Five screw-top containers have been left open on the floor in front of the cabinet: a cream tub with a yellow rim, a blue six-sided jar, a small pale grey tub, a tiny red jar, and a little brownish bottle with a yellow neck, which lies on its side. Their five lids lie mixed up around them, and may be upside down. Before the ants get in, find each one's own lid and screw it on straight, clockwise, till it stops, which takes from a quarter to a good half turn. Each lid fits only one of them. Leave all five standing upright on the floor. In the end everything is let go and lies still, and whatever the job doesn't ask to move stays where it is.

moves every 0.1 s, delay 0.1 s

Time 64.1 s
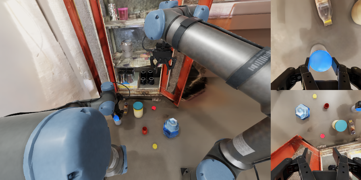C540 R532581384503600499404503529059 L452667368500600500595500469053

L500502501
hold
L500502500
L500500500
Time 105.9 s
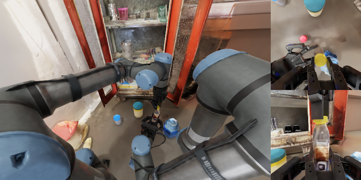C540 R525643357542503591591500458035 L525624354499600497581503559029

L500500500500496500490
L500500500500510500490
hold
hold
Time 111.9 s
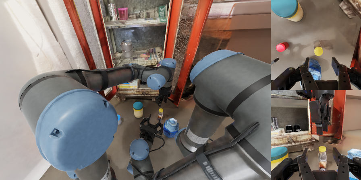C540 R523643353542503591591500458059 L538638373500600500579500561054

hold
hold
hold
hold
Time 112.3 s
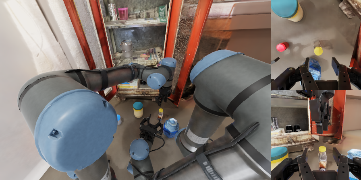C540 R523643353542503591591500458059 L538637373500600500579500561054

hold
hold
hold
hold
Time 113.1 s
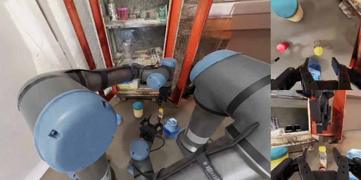C540 R523643353542503591591500458059 L538637373500600500579500561054

done
